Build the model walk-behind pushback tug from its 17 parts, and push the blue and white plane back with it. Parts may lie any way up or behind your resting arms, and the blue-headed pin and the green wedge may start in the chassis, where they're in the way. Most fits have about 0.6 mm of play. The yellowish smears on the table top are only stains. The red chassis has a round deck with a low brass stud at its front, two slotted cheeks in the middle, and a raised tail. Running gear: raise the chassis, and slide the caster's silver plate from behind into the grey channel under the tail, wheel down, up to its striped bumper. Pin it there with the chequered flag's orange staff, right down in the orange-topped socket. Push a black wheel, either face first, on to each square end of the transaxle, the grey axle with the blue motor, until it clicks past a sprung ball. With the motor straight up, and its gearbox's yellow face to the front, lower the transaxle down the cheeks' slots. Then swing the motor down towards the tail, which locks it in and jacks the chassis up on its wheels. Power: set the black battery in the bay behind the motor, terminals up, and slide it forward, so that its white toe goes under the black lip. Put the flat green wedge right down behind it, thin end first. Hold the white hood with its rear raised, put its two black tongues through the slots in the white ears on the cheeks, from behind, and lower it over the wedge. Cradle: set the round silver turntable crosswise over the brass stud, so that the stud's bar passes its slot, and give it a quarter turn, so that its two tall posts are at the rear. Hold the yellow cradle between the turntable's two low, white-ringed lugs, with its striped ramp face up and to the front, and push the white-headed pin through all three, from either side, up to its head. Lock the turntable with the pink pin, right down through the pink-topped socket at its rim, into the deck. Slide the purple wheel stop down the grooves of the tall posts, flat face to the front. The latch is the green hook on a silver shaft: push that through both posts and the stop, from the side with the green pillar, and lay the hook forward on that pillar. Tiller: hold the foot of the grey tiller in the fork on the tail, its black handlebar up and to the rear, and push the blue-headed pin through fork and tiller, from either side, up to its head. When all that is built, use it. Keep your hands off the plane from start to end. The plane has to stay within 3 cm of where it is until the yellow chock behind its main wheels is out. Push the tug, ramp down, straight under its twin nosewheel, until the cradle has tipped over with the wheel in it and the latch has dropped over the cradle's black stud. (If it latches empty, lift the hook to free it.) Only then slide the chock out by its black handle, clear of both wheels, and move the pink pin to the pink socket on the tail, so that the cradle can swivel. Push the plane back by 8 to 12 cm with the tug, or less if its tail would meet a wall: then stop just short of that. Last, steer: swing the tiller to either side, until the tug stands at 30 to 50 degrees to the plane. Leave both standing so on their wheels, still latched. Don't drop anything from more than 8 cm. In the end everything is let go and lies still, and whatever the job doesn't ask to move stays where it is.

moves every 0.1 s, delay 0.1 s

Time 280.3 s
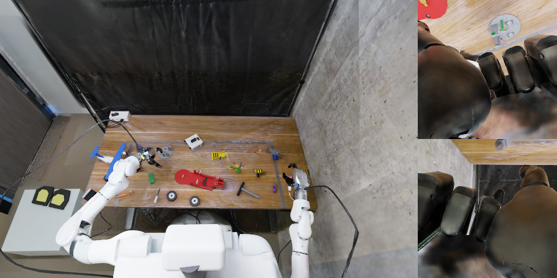C556 R615783384485576563436541435036e589769235 L431797404533594496484510598095e368744289

R488498502499516510500
R483503505499515510500
R481506508499515510500
R476512511499515511500
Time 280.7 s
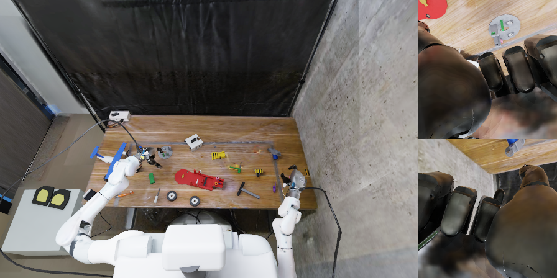C556 R614785383492577563417530453036e583776240 L431797404533594496484510598095e368744289

R472516514499514511500
R469521517499513510500
R469523519500512509500
R474519517500508507500
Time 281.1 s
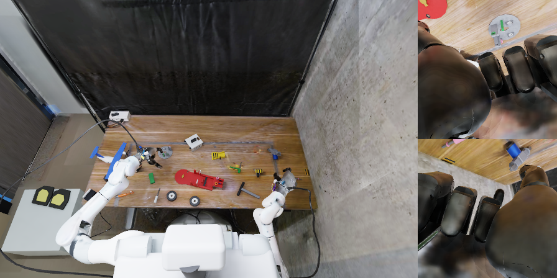C556 R606793386496578562405517474036e578785254 L431797404533594496484510598095e368744289

R476520516500507506500
R479523514499508505500e458518528
R474529516499508506500e446517527
R473532515499507507500
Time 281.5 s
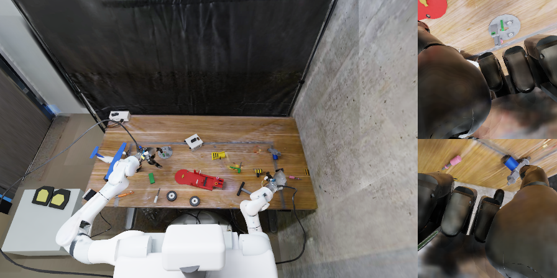C556 R599802391499579561402510485036e567791265 L431797404533594496484510598095e368744289

R476530514499506506500
R480525511499505504500e452503513
R486516507500503503500e457501507
R489516504500503504500
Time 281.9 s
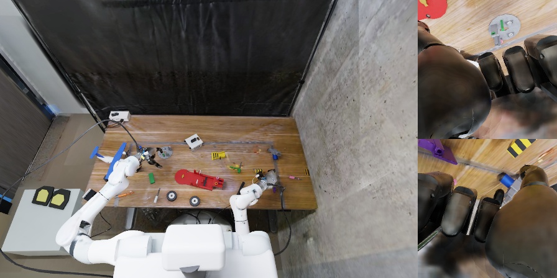C556 R590812395499579561400505492036e550794271 L431797404533594496484510598095e368744289

R497510501e488499504 Le500499499
R494510503499502501500
R497505502e500500504 Le500500499
R494507504
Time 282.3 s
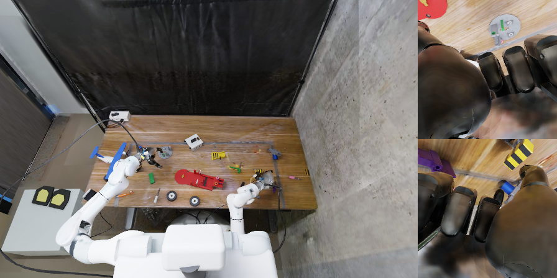C556 R588816396499580560400502496036e543793273 L431797404534594496484510598095e368744289

R497503503e503500502 Le500500499
R495506503500501501500
R496506502
R496505502e501500503 Le500500499
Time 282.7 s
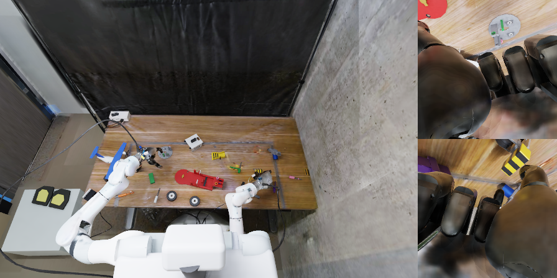C556 R587818397500580560400502497036e543793274 L431797404534594496484510598095e368744289

R497505501500501501500
R497504502
R497504502e502500503 Le500500499
R497505502499500501500
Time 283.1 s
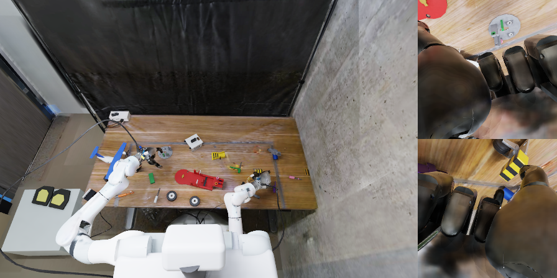C556 R585820398500580560400501498036e542793274 L431797404533594496484510598095e368744289

R497504502
R497502503e499500503 Le500500499
R497502502500501501500
R499501501
